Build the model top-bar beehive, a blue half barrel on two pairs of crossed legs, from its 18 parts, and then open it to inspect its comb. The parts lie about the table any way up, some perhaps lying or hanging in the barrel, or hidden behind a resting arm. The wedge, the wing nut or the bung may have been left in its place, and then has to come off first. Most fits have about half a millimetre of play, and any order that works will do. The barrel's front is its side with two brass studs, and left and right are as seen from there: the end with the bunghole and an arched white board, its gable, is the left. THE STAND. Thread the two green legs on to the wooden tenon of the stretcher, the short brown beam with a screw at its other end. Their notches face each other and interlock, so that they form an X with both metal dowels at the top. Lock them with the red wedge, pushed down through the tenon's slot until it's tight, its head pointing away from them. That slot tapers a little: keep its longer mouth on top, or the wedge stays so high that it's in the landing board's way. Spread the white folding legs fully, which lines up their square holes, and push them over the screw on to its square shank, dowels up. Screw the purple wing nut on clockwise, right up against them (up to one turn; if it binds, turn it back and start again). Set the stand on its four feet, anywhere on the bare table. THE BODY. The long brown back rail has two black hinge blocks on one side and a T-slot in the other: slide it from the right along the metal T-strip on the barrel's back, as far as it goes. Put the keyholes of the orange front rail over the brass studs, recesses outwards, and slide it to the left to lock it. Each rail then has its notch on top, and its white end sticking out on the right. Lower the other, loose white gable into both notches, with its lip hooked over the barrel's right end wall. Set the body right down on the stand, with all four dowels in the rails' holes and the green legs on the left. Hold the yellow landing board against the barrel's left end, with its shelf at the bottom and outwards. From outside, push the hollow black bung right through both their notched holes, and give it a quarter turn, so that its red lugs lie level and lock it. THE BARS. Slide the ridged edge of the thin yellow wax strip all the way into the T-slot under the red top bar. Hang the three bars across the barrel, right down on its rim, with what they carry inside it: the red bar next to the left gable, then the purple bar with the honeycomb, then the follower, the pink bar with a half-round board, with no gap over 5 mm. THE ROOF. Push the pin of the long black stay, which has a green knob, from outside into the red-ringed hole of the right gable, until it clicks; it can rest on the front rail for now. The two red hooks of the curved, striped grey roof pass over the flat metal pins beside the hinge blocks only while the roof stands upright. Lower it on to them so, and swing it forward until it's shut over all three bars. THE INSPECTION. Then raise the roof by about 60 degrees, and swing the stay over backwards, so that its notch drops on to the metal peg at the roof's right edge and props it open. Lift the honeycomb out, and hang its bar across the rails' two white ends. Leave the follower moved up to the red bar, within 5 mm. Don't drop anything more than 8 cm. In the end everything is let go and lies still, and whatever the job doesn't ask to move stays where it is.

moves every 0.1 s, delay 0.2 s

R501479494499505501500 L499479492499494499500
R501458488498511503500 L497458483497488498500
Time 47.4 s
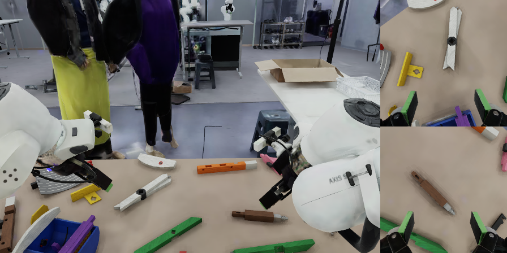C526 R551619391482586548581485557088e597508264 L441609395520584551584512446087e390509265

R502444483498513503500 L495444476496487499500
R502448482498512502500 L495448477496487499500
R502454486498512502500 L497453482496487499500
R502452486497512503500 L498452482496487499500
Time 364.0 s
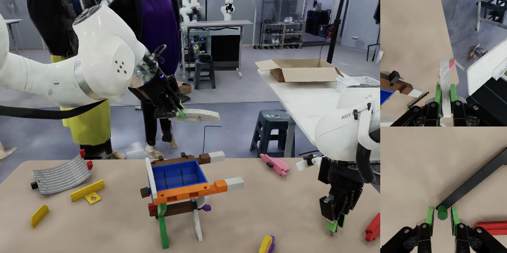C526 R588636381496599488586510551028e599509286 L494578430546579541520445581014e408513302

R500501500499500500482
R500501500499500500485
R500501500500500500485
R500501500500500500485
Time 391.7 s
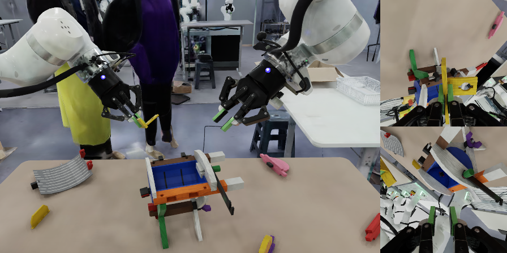C526 R515570396430570486561550439025e592510291 L470581424561578487570454555006e401519317

R496494502515491496500 L523479499493484495494
R495494502515490496500 L523479499493483494494
R495494502515490496500 L523480499493483494494
R496494503515490496500 L513489498496491497494
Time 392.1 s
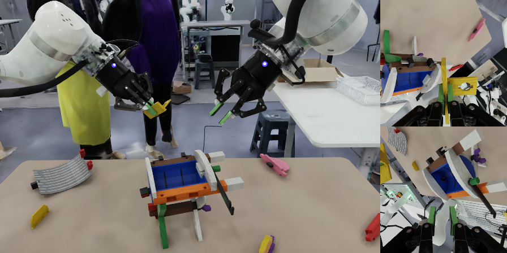C526 R513567398435575493571558461025e593510288 L480572424570571495550456575006e402517312

R495495503516490496500 L503497499
R494495503515490496500 L497502501
R495496503515491496500
R495496503515490496500
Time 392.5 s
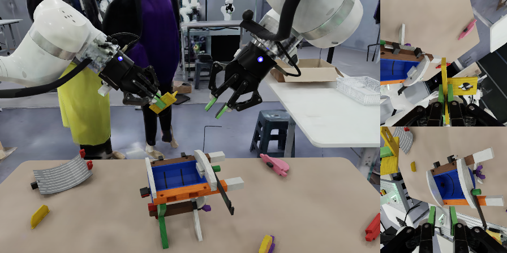C526 R511564399440580502579560487025e593509285 L483569424572569499542457580006e402515309

R494496503515490496500
R494497503515490496500
R494497503515490495500
R495497503515490495500
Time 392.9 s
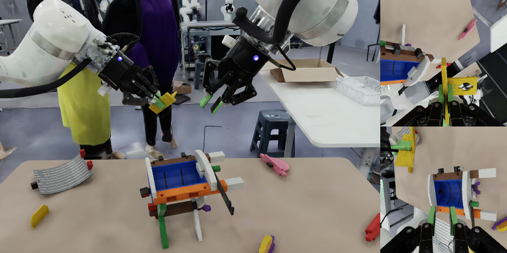C526 R508561401443581512582555513025e594509283 L483569424572569499543457580006e402515310

R494497503515490495500
R494498504514491496500
R495499503512492496500
R496500503509494497500
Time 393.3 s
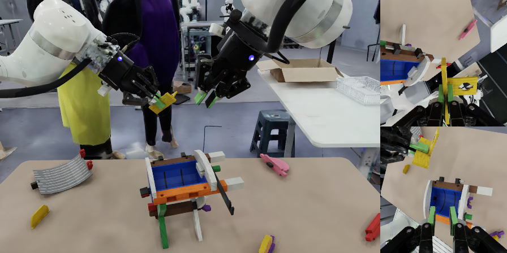C526 R506559403447582522582544537025e594508281 L483569424572570499543457580006e402515310

R496500502509494497500
R495499503510492497500
R496499502509493497500
R499501502504497498500
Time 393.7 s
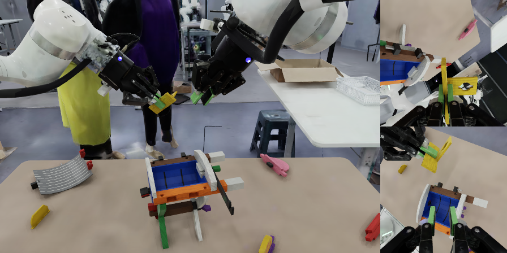C526 R503558404447580529579533551025e595508280 L483569424572570499543457580006e402515310

hold
hold
hold
R497500502506496498500
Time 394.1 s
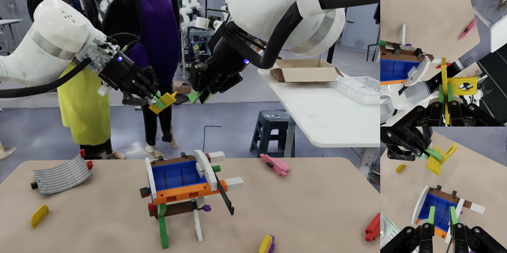C526 R503558404448580531578530555025e595508279 L483569424572570499543457580006e402515310

R494498504513491496500
R492498504516490495500
R494499504515491495500
R494499505515491495500
R493499505515490495500
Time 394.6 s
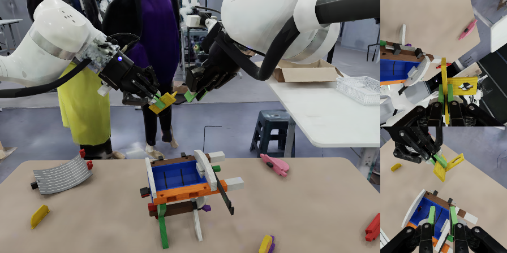C526 R500557406449576540571512569025e595508279 L483569424572570499543457580006e402515310

R493500505515490495500
R494499505515491495500
R494499505515491495500
R493499505515491495500
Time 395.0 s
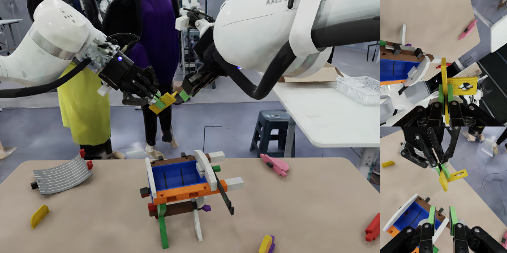C526 R497556408448570549560489579025e594508278 L483569424572570499543457580006e402515310

R494500506516491495500
R494500507516491494500
R494503507510494496500
R495504507504498498500
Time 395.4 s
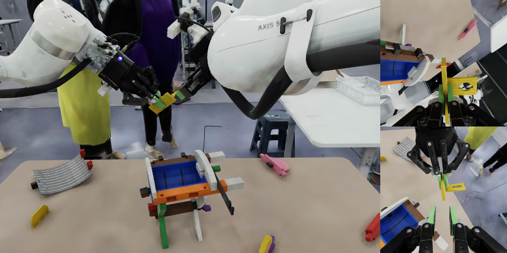C526 R494555410446562557546465581025e594508279 L483569424572570499543457580006e402515310

R496504507503498499500
R495503506503498499500
R495504506503498500500
R496503506503499499500
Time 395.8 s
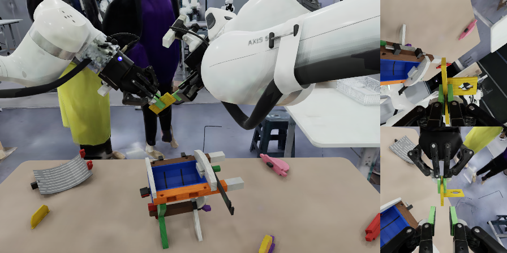C526 R492556412445560559543460581025e592508281 L483569424572570499543457580006e402515310

R497503504
R499501502
hold
hold
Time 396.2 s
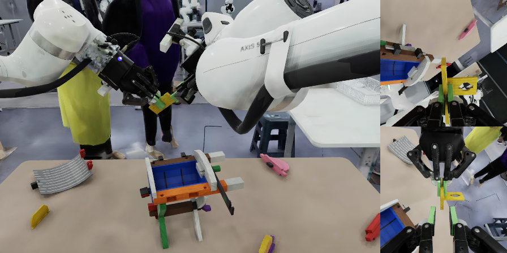C526 R491557414445559560542457580025e591509282 L483569424572570499543457580006e402515310

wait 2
R496505505
R492509508500499500500
R492508507
R494504505
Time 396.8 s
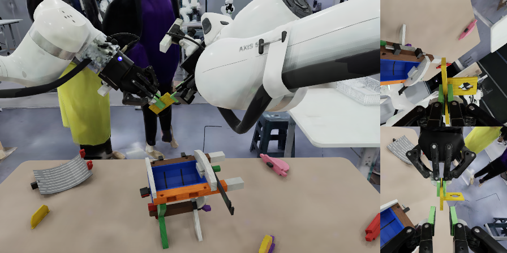C526 R490559415445559559541457580025e590509283 L483569424572570499543457580006e402515310

R496502504
R495504505
R496504504
R497502503
